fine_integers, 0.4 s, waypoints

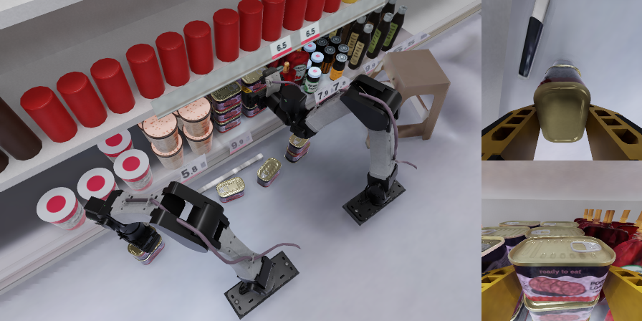R 507 -116 269, 100 -1 -1, -1 -100 2, 92. L 305 451 109, -1 -1 -100, -89 -45 1, 51. Camera -108 379 1060, 43 -30 -86, -57 -82 0
50661,-11579,26931,22154,138,21987,9219,30533,45066,10894,26608,-16430,-69,5109

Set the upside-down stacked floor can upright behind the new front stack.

50620,-11485,26557,22164,65,22193,9400,32314,41998,17048,26813,-16204,2541,3784
